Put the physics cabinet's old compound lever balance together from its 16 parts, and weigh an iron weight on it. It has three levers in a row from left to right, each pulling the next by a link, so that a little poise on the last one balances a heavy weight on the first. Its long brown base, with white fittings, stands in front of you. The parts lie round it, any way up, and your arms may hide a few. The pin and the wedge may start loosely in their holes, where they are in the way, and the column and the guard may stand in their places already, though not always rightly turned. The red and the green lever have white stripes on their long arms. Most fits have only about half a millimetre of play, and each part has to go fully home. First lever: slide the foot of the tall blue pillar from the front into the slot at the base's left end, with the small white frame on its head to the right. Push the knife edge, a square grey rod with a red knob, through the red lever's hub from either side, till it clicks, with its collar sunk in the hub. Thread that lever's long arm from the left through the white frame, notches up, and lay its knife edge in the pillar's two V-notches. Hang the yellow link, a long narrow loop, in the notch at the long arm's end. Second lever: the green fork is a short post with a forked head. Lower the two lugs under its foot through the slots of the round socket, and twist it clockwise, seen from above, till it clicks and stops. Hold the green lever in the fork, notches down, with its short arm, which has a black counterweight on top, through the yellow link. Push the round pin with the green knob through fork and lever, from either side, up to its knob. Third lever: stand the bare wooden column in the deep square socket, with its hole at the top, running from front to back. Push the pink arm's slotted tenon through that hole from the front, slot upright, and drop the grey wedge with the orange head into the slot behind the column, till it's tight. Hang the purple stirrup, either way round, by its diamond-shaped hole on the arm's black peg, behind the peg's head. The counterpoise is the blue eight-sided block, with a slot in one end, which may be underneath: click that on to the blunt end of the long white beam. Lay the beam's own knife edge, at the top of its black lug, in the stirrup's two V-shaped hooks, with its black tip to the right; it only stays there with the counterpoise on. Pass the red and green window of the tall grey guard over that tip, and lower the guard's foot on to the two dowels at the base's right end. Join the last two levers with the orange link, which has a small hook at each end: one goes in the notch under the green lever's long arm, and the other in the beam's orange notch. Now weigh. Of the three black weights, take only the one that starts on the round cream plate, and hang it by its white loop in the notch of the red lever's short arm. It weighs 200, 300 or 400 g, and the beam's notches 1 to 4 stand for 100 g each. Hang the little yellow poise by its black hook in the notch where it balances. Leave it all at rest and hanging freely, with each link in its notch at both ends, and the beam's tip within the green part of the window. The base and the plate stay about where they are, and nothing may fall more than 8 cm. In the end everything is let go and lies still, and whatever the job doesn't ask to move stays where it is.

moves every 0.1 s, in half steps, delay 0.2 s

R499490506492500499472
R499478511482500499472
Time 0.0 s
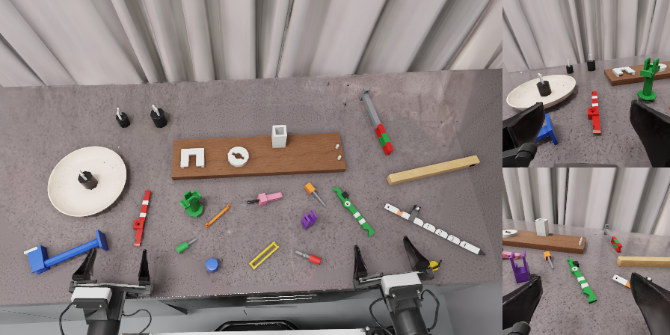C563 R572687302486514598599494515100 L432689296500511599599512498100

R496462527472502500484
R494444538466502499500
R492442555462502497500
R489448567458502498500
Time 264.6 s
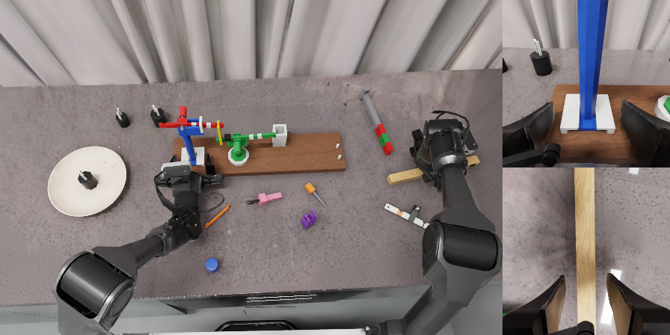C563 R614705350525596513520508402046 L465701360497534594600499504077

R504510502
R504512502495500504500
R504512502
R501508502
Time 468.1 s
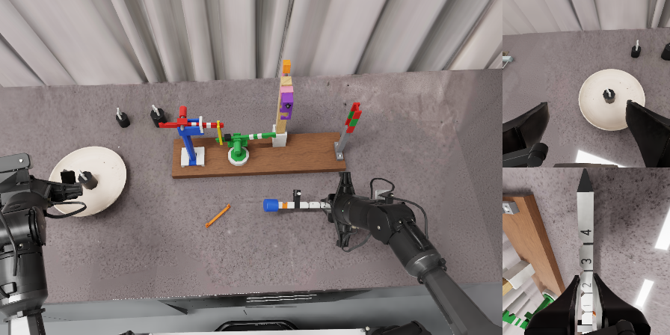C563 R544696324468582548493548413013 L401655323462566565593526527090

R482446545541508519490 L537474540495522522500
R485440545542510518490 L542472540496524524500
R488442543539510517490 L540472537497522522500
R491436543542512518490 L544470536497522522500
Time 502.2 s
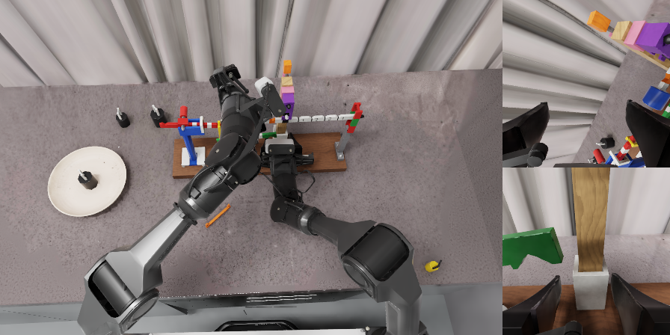C563 R520696375493523597600505506056 L496640364500541591539584462090

R502502506
R503498485
R501496463
R501494446
R498490440
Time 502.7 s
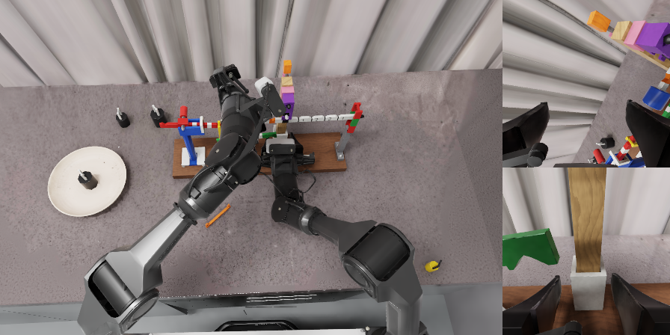C563 R521696374494523597600504506056 L496640364500541591539584462090

R499494457
R501496463
R504498463
R503498462
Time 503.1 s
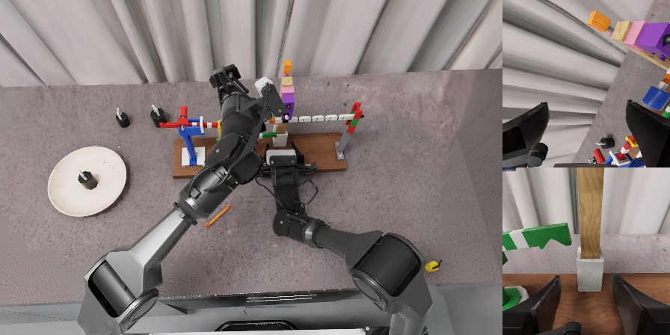C563 R520693366492522597600504507056 L496640364500541591539584462090

R503502472
R501504476
R500506477
R503506478
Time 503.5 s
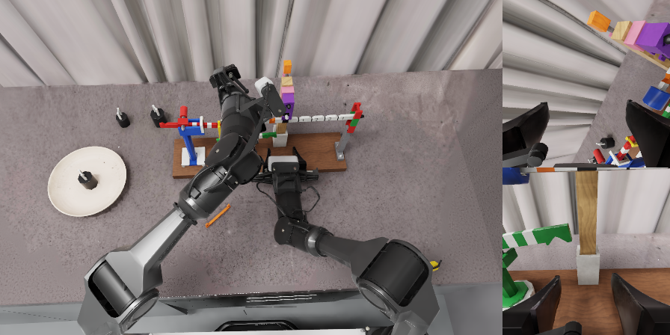C563 R521692362492522597600505507056 L496640364500541591539584462090

R501506479
R501506479
R500506477
R501508482
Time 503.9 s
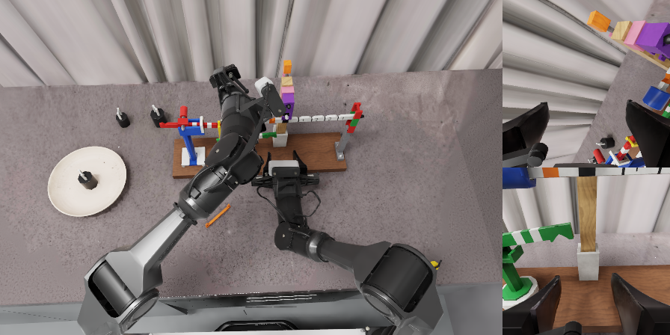C563 R521691359492522597600505507056 L496640364500541591539584462090

R500510487
R499510493
R499512496
R499512496
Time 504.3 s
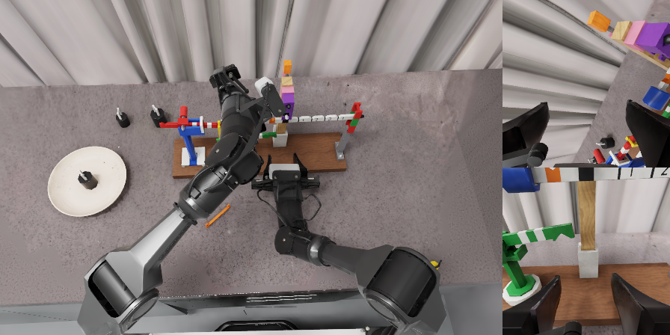C563 R521690357493521597600506506056 L496640364500541591539584462090

R499512496
R500510497
R500510497
R500508500
R500508500
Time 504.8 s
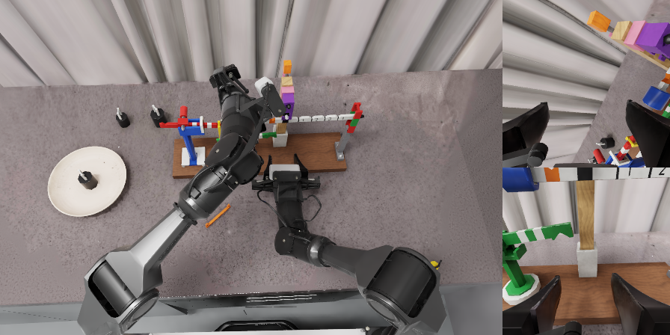C563 R521691356493522597600505506056 L496640364500541591539584462090

R500506500
hold
hold
hold
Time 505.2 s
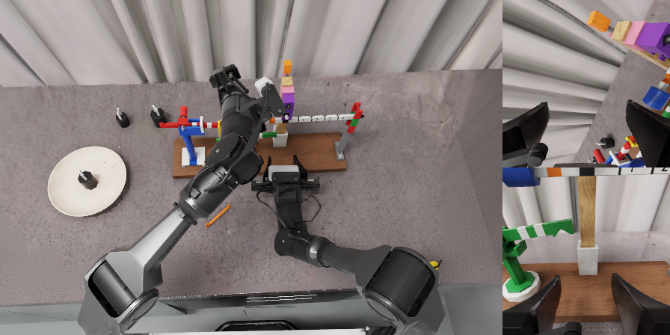C563 R521691356493522597600505506056 L496640364500541591539584462090

hold
R514486502 L487516490492500499460
R528472500 L477532480482500496460
R540462502 L463550466474500493460
R541454503 L457556455470498491473
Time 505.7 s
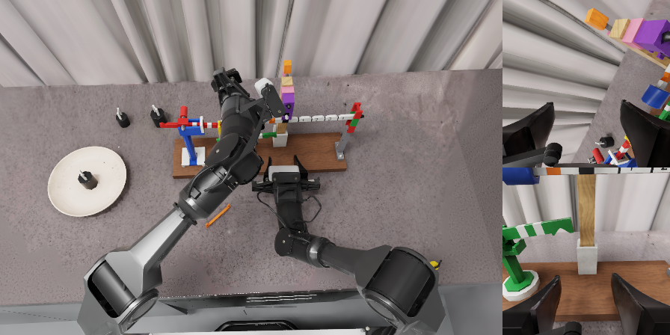C563 R522691356493522597600504506056 L495642363499543590538583460066

R535458503 L454556452470498491486
R536462500 L459558451469498489500
R536462497496494501500 L462564449467498490500
R537462499496494501500 L462568446466496489500
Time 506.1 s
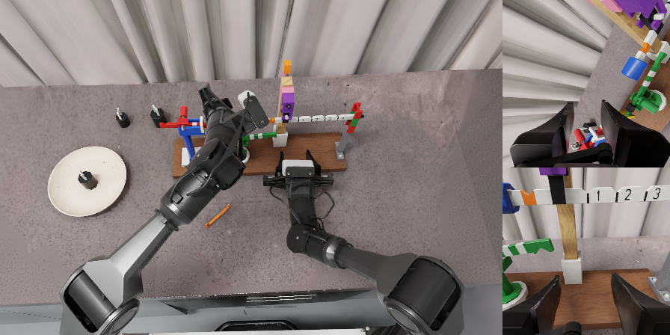C563 R529685356495522597600505504056 L488650357500556583542575449030

R542458492492488503500 L464572445466496489500
R550458486491484505500 L465576443464494487500
R550458483488480504500 L471574444464494487500
R551456480489480506500 L474574444463494489500
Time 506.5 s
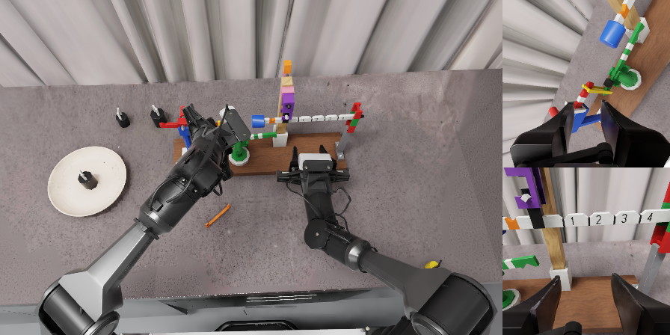C563 R537678355492524597600507506056 L481660348501569572548563439030

R550454476488480507500 L475574443463494489500
R549456474488480507500 L478574443463494489500
R553460476483486508500 L479574445462492487500
R557464478481492508500 L481576444460492485500
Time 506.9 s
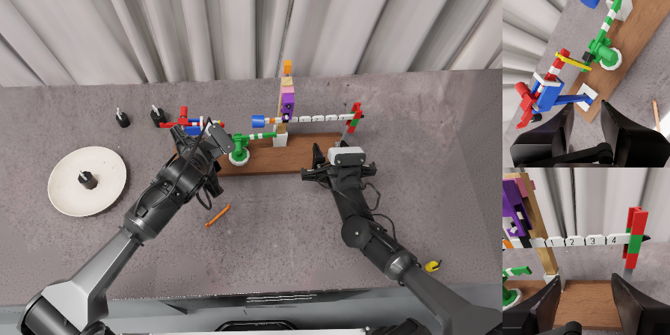C563 R547669352483526595598512514056 L475669340503580560554549432030

R558462482479496506500 L482572445462492484500
R555470482478500505500 L486568447465492485500
R549480484477504503500 L488562453468492485500
R542492485477508503500 L493554459469492486500
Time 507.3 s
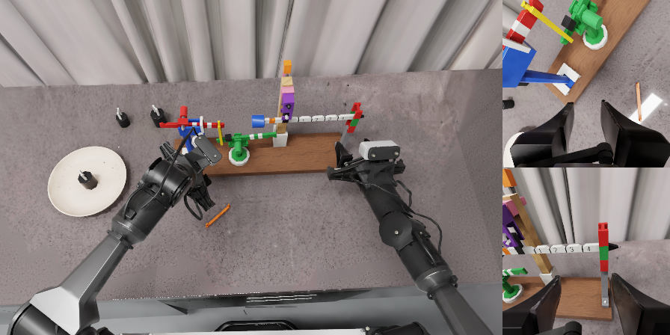C563 R557662349479533592597515517056 L470678333505588547561535428030

R538496490480510503500 L498546466473494488500
R533496494484510505500 L502540468476496489500
R520496499489506509500 L506532472480498491500
R512496498491504507500 L507532474480498491500
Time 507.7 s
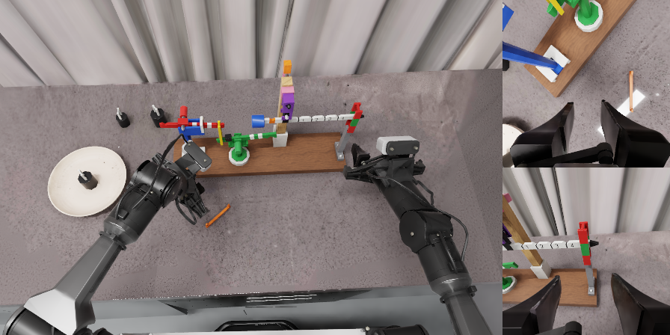C563 R564660346483542589598514513056 L467683329507592539566525429030

R509498498491504505500 L507530474480498491500
R508498497489504506500 L506532475480498491500
R508498497489504506500 L504534473480498491500
R508500497489504506500 L506534472480496491500
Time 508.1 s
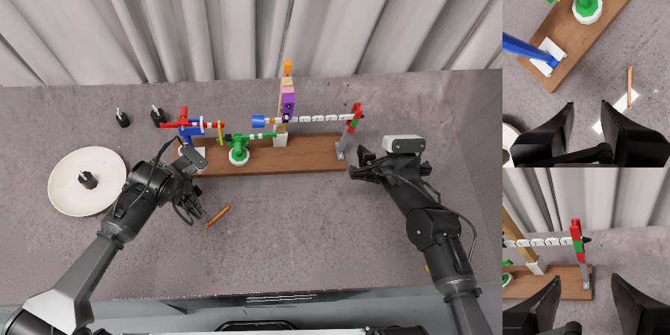C563 R567660345484546587599513510056 L466685328509593535568520429030

R506500498492504506500 L507532474480496491500
R506498501493504508500 L513526477483498491500
R502498503496502508500 L515520480485500491500
R501498504496502508500 L515520480487500493500
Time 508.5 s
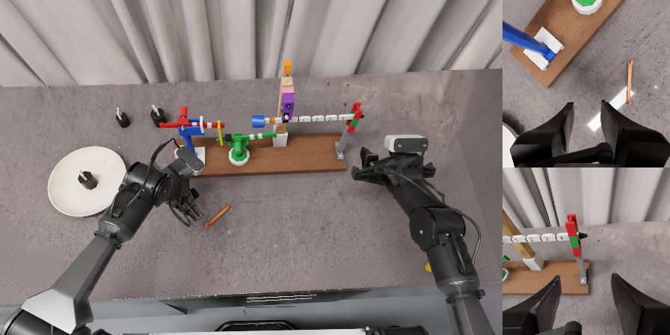C563 R568660344486550585599512509056 L464687327509594532570517430030

R498498504498502507500 L515518480487500493500
R497498505497502510500 L516518482487500493500
R497496505497502510500 L513516484488502494500
R497498505499502508500 L508514488490502497500
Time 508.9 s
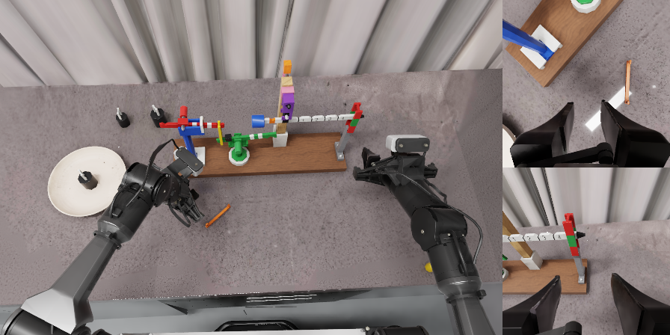C563 R569660344487551585599512509056 L465688326511595530570514430030

R497502505498500507500 L505512493494500499500
R498506504 L500508497
R500504503 L502504499
hold
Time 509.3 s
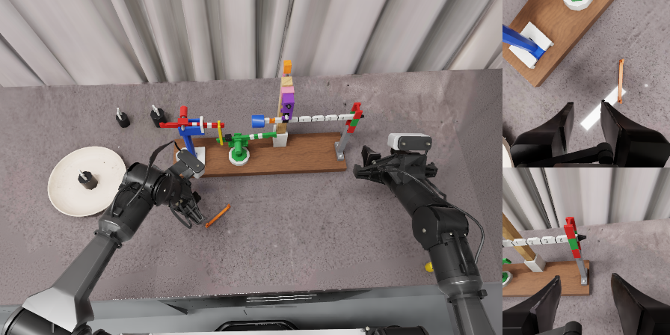C563 R568659344485550585599515508056 L466689324513595527570511429030

hold
hold
hold
L513508490496500501500
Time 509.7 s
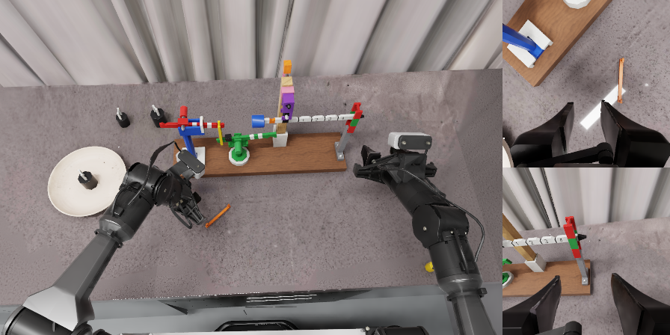C563 R568660344485551585598516508056 L466689324512596526570510429030

L524518481491500502500
L532526472487500503500
L530528471487500506500
L526526472489500506500
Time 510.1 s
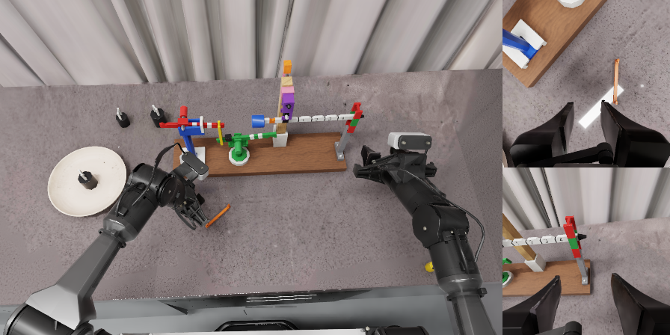C563 R568660344485551585598516508056 L469691323513596524570509429030

L520522477489500506500
L509514485494500505500
L506510488495500507500
L506508488497502505500
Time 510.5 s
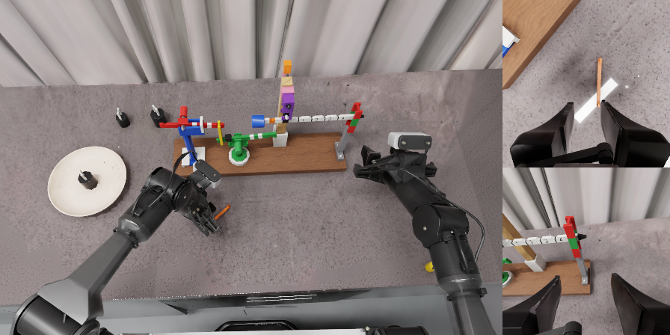C563 R568660344485551585598516508056 L474695319512598518570505429030

L504510486497502505500
L504508486497502505500
L504510486495500507500
L503510485495500507500
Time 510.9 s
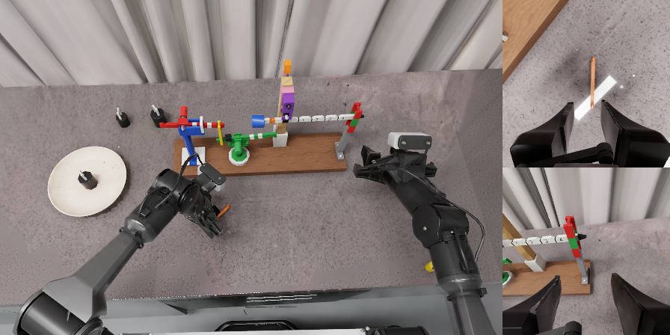C563 R568660344485551585598516508056 L476696317511598516570504429030

L500508490497500505500
L495504494
L492502496
L492502496
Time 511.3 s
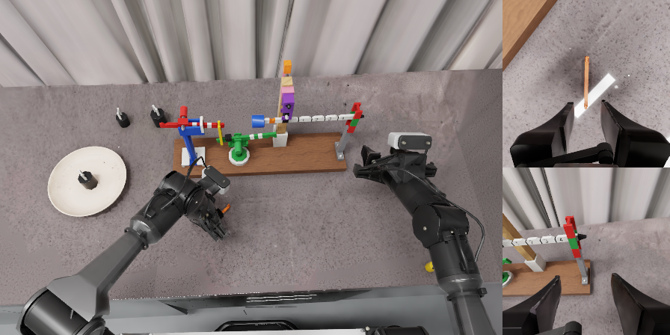C563 R568660344485551585598516508056 L477697316510599514570503429030

L492502496
L492502496
L495500497
L496500498
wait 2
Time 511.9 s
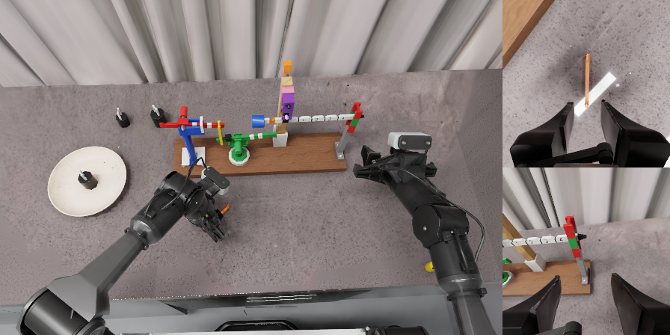C563 R568660344485551585598516508056 L477698315508599514570504429030

hold
L500516500494500502500
L498530501491500505500
L498540501488500504500
L498528501491500502500
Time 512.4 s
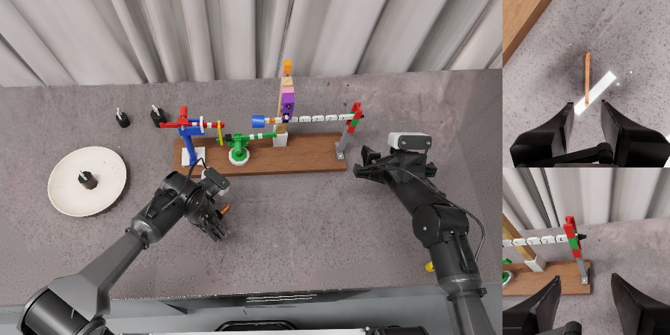C563 R568660344485551585598516508056 L476699315507599512570504428030

L498524504494500502500
L500522503494500499500
L500522503494500499500
L501522504494500499500
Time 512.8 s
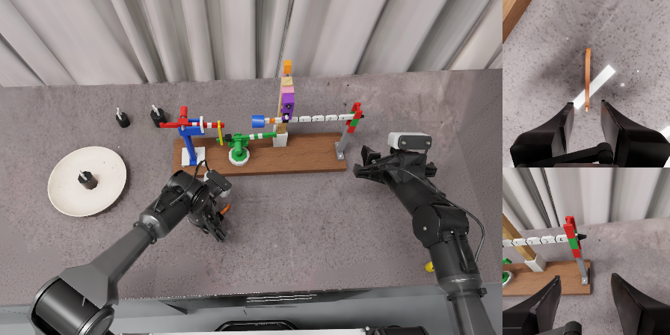C563 R568660344485551585598516508056 L476703315504600508570503428030

L502520503494500499500
L502520503494500499500
L502518503
L501512502
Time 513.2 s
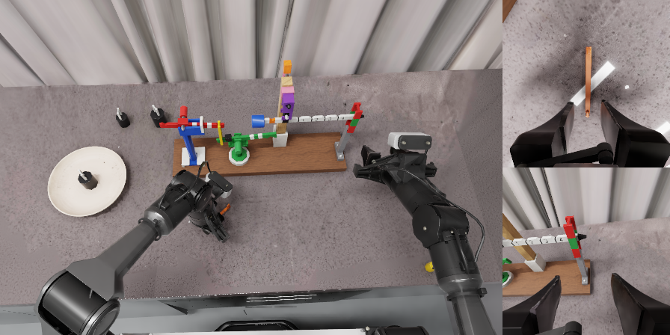C563 R568660344485551585598516508056 L476707315503600505569502428030

L501506502
hold
hold
hold
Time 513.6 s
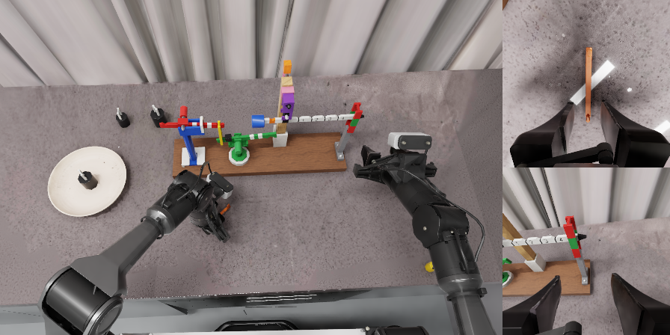C563 R568660344485551585598516508056 L476708315502600504569501428030

L500502500498500497470
L500502500496500498470
L500502500497500500484
hold
hold
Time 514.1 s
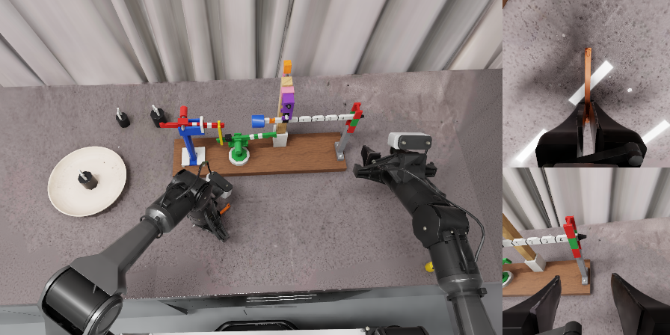C563 R568660344485551585598516508056 L476708315504600503569500428005

hold
hold
hold
L501484502503500498496
L501470502508500497496
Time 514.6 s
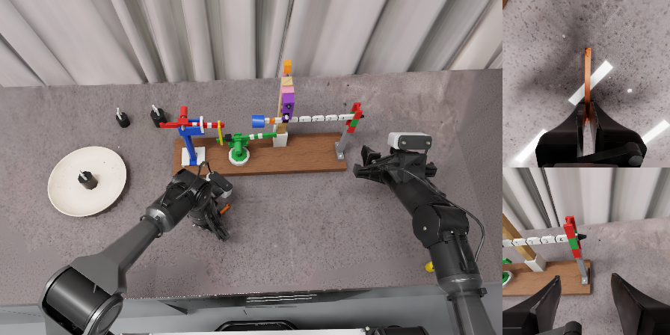C563 R568660344485551585598516508056 L476708316504600503569500428005

L500456500511500494496
L500444500514500492496
L500452500512500493496
L501466502506500495496
L501480502
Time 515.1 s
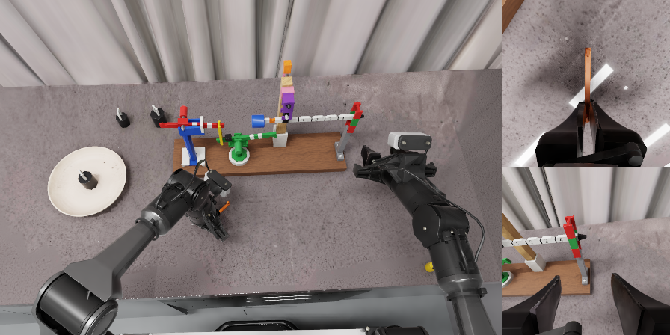C563 R568660344485551585598516508056 L476704316506600506569501428005

L501484502
L501486502
L501486502
L501488502
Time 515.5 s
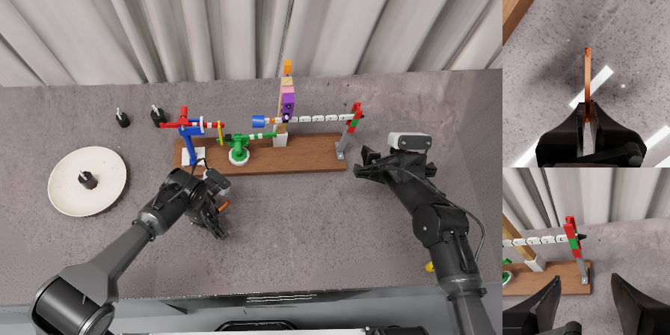C563 R568660344485551585598516508056 L476703316506600507570501428005

L500490500
L500494500
hold
hold
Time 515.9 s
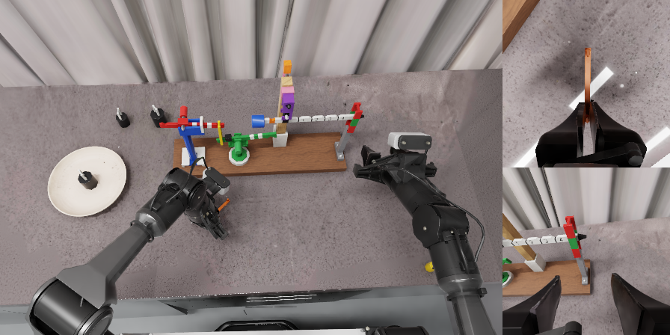C563 R568660344485551585598516508056 L476701316507599508570501428005

hold
R486512498494498505468 L513490500505496496496
R472522494487494510468 L527480499507492489496
R449538487479488519480 L547462496511486481496
